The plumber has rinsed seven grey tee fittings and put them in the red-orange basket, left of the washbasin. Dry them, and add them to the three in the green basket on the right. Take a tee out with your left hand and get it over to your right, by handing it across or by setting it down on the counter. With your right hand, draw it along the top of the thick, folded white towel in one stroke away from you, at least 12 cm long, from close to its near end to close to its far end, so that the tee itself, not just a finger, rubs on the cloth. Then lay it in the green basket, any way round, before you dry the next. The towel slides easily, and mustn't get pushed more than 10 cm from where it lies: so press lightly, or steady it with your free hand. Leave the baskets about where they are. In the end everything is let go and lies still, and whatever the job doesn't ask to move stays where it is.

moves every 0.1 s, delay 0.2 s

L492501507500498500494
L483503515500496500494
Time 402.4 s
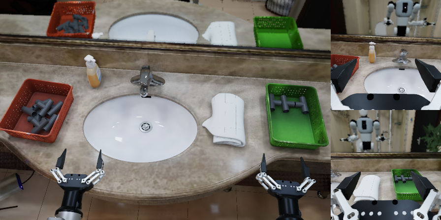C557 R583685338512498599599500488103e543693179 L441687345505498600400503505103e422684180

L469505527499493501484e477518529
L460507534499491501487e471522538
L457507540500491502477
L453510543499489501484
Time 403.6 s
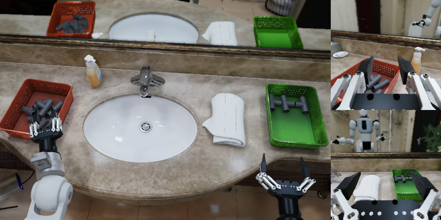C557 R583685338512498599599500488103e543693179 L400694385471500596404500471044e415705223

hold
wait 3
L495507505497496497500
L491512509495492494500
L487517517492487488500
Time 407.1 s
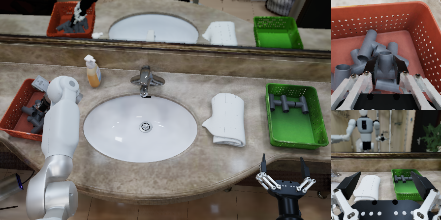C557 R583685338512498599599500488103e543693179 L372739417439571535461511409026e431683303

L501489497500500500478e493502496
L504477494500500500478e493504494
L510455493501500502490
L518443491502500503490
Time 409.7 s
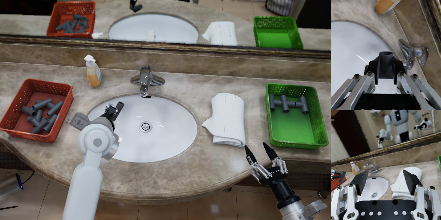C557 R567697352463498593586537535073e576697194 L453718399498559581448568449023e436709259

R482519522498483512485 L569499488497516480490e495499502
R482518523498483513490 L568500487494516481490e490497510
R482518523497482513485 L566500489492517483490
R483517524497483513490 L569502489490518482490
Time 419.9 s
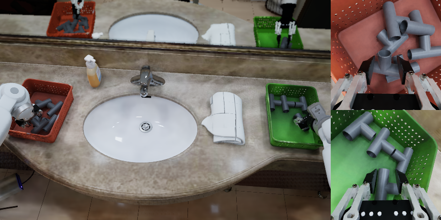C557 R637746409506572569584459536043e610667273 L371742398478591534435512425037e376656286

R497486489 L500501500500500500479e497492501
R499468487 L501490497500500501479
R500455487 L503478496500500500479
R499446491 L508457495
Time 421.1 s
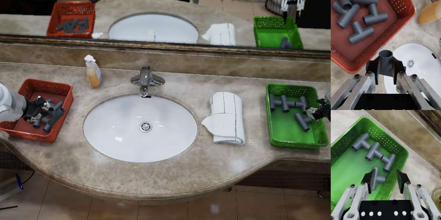C557 R636718402506572569584459536046e622658260 L399716393515586549427543447022e364645271

L502501497
L501499499
hold
hold
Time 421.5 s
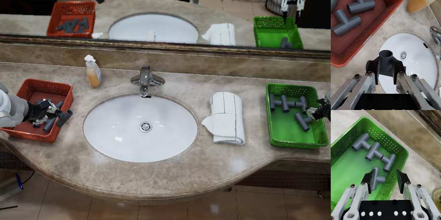C557 R636718402506572569584459536046e622658260 L405716392523584550427549452022e363645269

hold
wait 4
R488498495501500503500 L512500499500499498490
R478497490503500505500 L525500499499498496490
R463496481505501508500 L547502497498498493490
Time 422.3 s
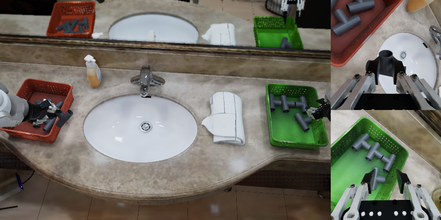C557 R634717402505572569585461535046e623659258 L407716391524583550428550452022e364645269

R451497474506501511500 L563502496498497491490
R441496470506500513500 L572502495497497490490
R439497468506501514500 L574502494497497489490
R437496468507501514500 L574501495497496489490e519532515
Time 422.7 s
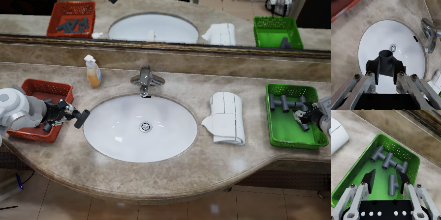C557 R618714396497566575590469530046e624662249 L425716390530582549436555447022e366649272

R436497467507501513500e500509466 L573502494497496489490e523539515
R434497467507501514495e498509469 L576501494497497488490
R435497467506500514495 L572502493497496489490
R435496468507500514495 L573501494497496489490
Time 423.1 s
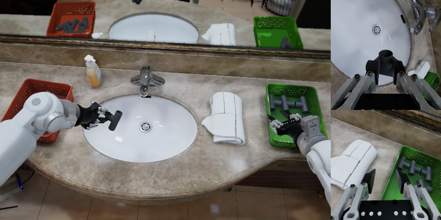C557 R593710386488554583596484524046e623667235 L455716387539579547448561440022e374661278

R434496468507501514500 L574503493497497490490e541544513
R434497467506501515500 L574503494497497490490e547548510
R433495468507501516500 L575502493497496488490
R438496473506501515500 L571501495497495489490
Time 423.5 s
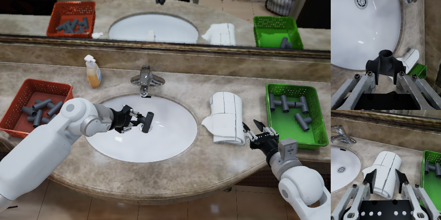C557 R567706376480541589598500522041e618675225 L484716384548575547461565435022e388674285

R440499476505501513500 L571502494497496489490
R459502494503500508500 L569503494497496489490e552531503
R474507509501499504500 L564505495496496490490e553530499
R491506520 L550504495496497492490
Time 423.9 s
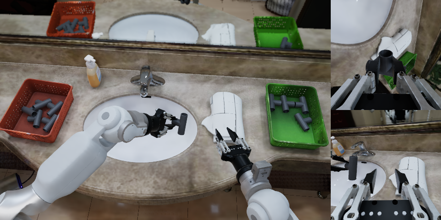C557 R544704368475528593597515521041e608686220 L514715381556568547477568430022e405686288

R493506519 L533503499498497495490
R493506521 L515504499
R492506523 L506504497
R493506522 L500503500
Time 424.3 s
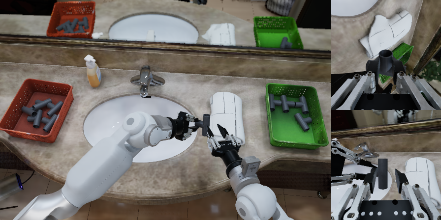C557 R539706374475526593596517521041e603691225 L532716380561564547487567427022e420693288

R494505519 L500502500
R496504511500500500460
R497502505500500500460e493505503
R499501501500500500472e495503500
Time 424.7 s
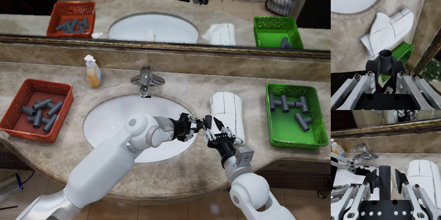C557 R537708382475526593596517521029e599694232 L533716379561564547487567427022e421694287

R501502501499501500478
R501502500499501500478
R501501500500500500478
hold
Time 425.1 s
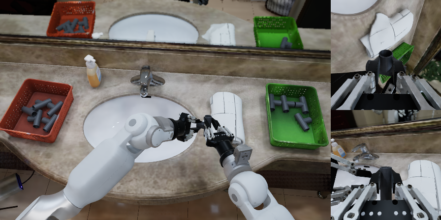C557 R536709383475527593596517521023e598695232 L532716379561564547487566426022e421694287

hold
hold
hold
R501500501500501500504 L500500499500501500517
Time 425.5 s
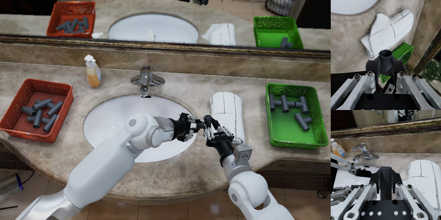C557 R536709383474526593596517522023e598695232 L532717379561564547487567426022e421694287

L500499499500501500517
R508504505 L493493494500500500515
R513509510 L486486491500500500505
R532508513497505503500 L499497499505507504493
R545504514495509505500 L514510509510513508494
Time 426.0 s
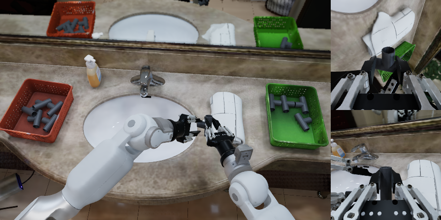C557 R538710384475526593596518521023e598695232 L531715377561564546486566426038e420693288

R554505515494514507500 L529529518511517511488
R555513514491519510500 L536538525512519512488
R541523512489521512500e466521504 L538544528512518512488
R527528511489522514500 L535545529512518512488
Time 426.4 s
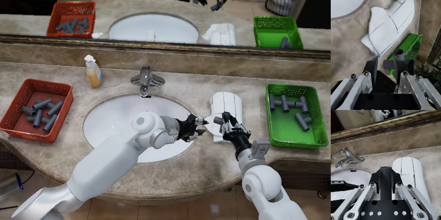C557 R556712389487532594596528504023e596696233 L540721380564564542464574442028e423690293

R516532511491519513500 L523544521508512509488
R512533511493516510500 L509542516505506506490
R507529509496509506500 L499536508502502503495
R499523507498502503500 L496527504
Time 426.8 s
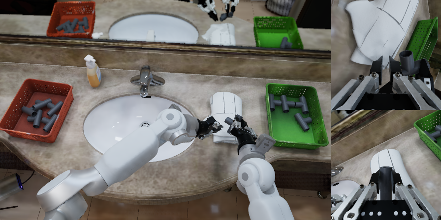C557 R568724392507544590587542473023e583703236 L555737387565566538444575465011e436685302

R499517505 L496515503
R498512504 L494512500e497494505
R499508518 L493510500e495493506
R500505533 L493509500499500503500
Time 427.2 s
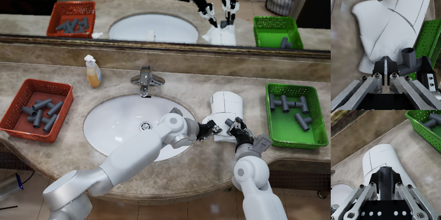C557 R570732395510546588583545468023e578704241 L556743389566565538444576467006e439685302

R501500543 L493509500
R502501544 L493509500
R502501543 L493510499
R501500542 L493510499
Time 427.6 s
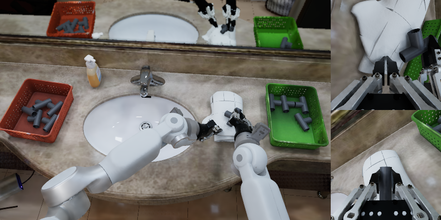C557 R571732408509546589583545468023e577703252 L556743389566565538444576467006e438683304

R501504542e496483542 L493509499e495494505
R501510542e495481542 L493509499e494493506
R502512541 L493509500
R502513541 L493509500
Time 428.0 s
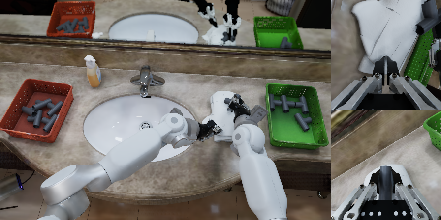C557 R573732425509545589583546468023e575697268 L556744389565565538444576466006e437682305

R501512540 L493509500
R501512539 L493508499
R501503528 L495504501
R500494518 L497499502e498492506
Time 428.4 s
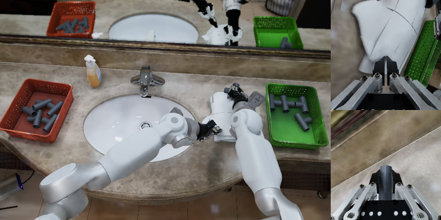C557 R575736442509545589583546468022e571688284 L556744389565565538444576467006e437681306

R498484506 L497489502e494490508
R497477500 L496478502
R509472487499503501500e520509484 L489459498
R523472476497507502500e525512478 L483443494
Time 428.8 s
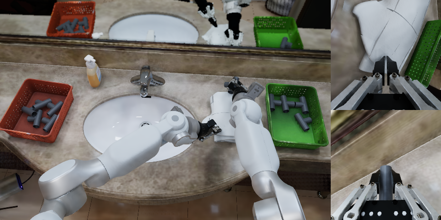C557 R575733448509547588583545467022e569682291 L555742389564568537442574465006e435679307

R536478466495510502500 L462450497500497502506
R543486460493513504500 L447463499498495504506
R549493457492514505500 L437474503497493506510e464496490
R549495457492514505500 L436478506497492506507e469497488
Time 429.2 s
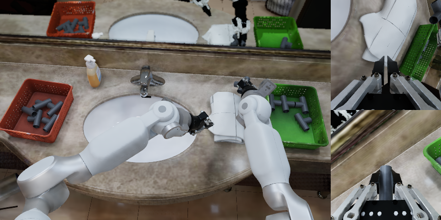C557 R585724436518553583577545454022e576687284 L542728387560571537440570461009e424675308

R550499457492515505500 L438481504497492506511
R549501458493515505500e515505483 L434484505497492507508
R546504460493513505500e517502485 L435482506497492506510
R545503463493512503500 L434483507497492506506e476492490
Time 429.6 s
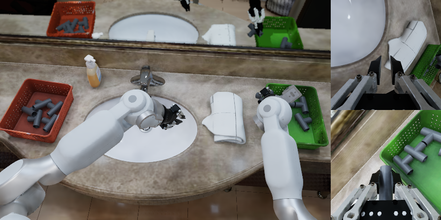C557 R605723418530564570561544434022e580691276 L514722389546580539438560450020e410673304

R532502473495509503500 L433486507497492507508e478493489
R521502482497506502500 L433490506497492507505
R511502491498503501500 L433492506497492507506
R504501496e511496498 L432492507497491507500
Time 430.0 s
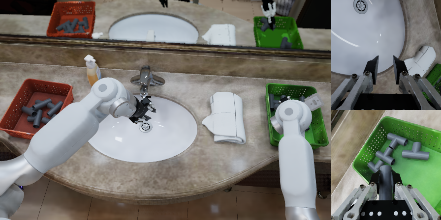C557 R620725405536572560547542422022e584691272 L486719391532587538438550440030e399668301

Re512495498 L431495507496491507505
R502499499 L431497507496491507500
L430498508497491508500
L431500507496492508500
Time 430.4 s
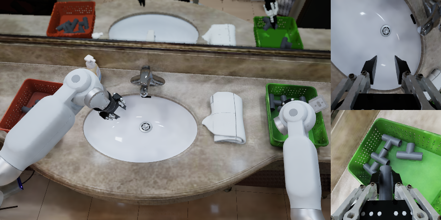C557 R622725403536573558545541421022e587690270 L458718393518592535440538429035e391663297

L430502506496492507500
Re509496499 L429503506496491507500
Re510495499 L428505506496491508500
R502498500 L431505506496491508500
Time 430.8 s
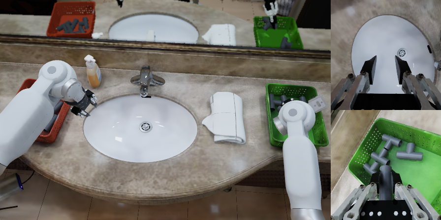C557 R621725403536573558545541421022e587690270 L430720396503595530445527421036e386658296

L433506505496491507500
L436506505497492507500e496486504
L450504504498493505500e497486504
L464501504499495504500
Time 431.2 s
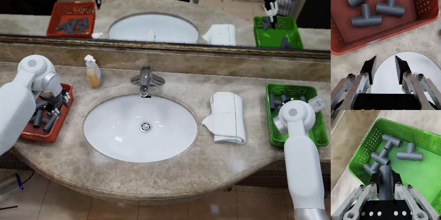C557 R621725403536573558545541421022e590689270 L399724398487596523453515413036e384655296

L484498504
Re505497499 L496498504
Re505497499 L501497504
L501496504
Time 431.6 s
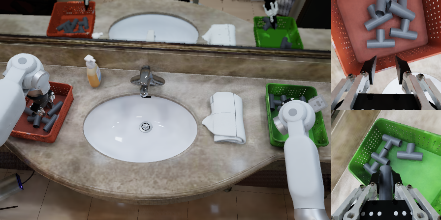C557 R621725403536573558545541421022e590689270 L390725399482596521457511411036e383652297

L501496503
L501496503
L501497503
L501497503
L501497503
L501497503
L501497503
L501497503
L500497502
L500498501
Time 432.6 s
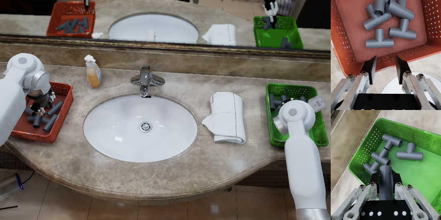C557 R621725403536573558545541421022e591688270 L390725399482596521456512411036e383652297

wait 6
R501513502500500500490 L491502502499499501500
R502525504 L482506502498498502500
R502540503 L475520502498496503500
R501546504 L473532502498496503500
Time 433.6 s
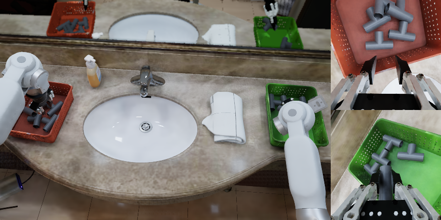C557 R622727404537572559546541421022e591688270 L388725400481596521457511410036e384652298

R501544502 L483541499497498502500
R500537502 L491544498e510508507
R499520502499500500525 L496537499e509506506
R498508500499500500525 L494527499
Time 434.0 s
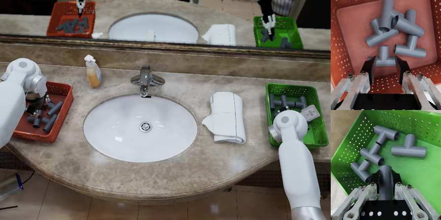C557 R624744406537572559546541421022e589689271 L380739402478596519460509409036e388654300

R498501501500500500520 L494520500
R498502500500500500506 L495518500
R494495495 L497511499499500500464
R491487490 L498505498500500500464
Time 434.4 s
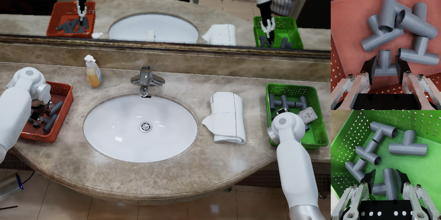C557 R624745406537572558545540421046e588689271 L379747403478596519460508409036e391656302

R491469489 L500503499500500500476
R494456489 L500503499500500500478
R495447493e501502496 L502494497499500500478
R496448494e500500500 L503484495499500500478
